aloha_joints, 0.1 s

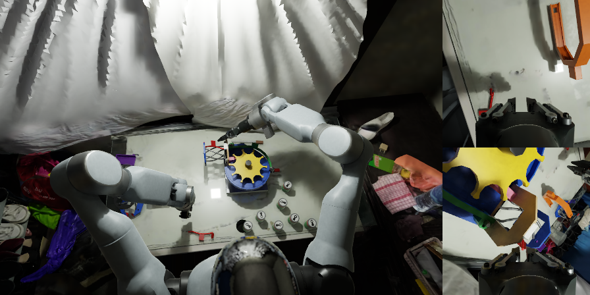R joints -136 -74 63 66 -49 31 46, 586 11 206, -3 74 -67, -61 52 60, 11. L joints -63 -67 135 -126 109 -21 -12, 302 167 73, 0 -4 -100, 98 -20 1, 20. Camera 14 46 1230, 46 -3 -89, -8 -100 0
[-1.095, -1.176, 2.354, -2.207, 1.911, -0.361, -0.217, 0.19, -2.374, -1.292, 1.097, 1.148, -0.858, 0.548, 0.803, 0.11]

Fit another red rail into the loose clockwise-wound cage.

[-1.084, -1.135, 2.383, -2.274, 1.980, -0.330, -0.167, 0.19, -2.374, -1.292, 1.097, 1.148, -0.858, 0.548, 0.803, 0.11]
